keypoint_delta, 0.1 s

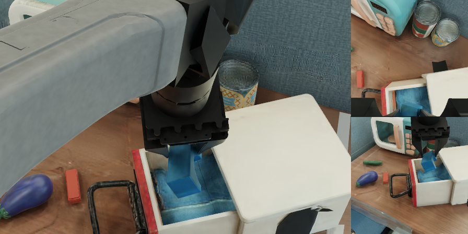R 7 462 344, -3 89 46, 99 -3 12, 30. Camera 589, 0 76 65, 100 0 0

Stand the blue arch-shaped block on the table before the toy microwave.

R498488496535496511474497503
